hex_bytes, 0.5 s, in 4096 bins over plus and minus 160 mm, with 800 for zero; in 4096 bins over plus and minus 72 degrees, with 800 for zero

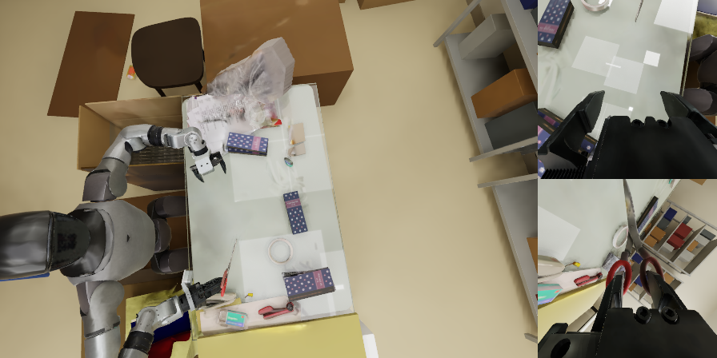R -155 785 -190, 83 42 36, 13 -78 61, 31. L -207 823 172, 22 77 -60, -93 -2 -37, 81. Camera 933, 0 98 19, 100 0 0

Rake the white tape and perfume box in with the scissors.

9EE7FA68C734936793FFF800800800800800800002
